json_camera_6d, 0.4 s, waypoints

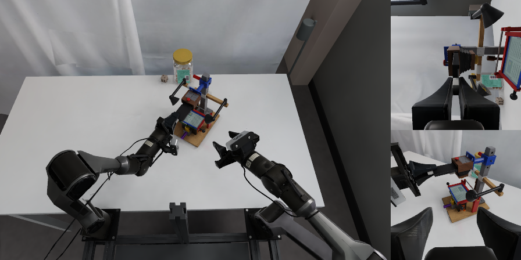R 92 32 775, -54 -42 73, 81 -50 31, 59. L -74 -47 870, 54 -75 39, 0 46 89, 7. Camera 951, 1 -50 -87
{"right": {"position": [0.092, 0.032, 0.775], "rotation": [-0.237, -0.752, -0.615, 0.808, -0.503, 0.305], "gripper": 0.059}, "left": {"position": [-0.074, -0.047, 0.870], "rotation": [0.843, 0.476, -0.250, 0.004, 0.460, 0.888], "gripper": 0.007}}

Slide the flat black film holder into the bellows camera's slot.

{"right": {"position": [0.092, 0.032, 0.776], "rotation": [-0.238, -0.752, -0.615, 0.808, -0.504, 0.304], "gripper": 0.060}, "left": {"position": [-0.078, -0.047, 0.869], "rotation": [0.851, 0.463, -0.250, 0.004, 0.469, 0.883], "gripper": 0.000}}
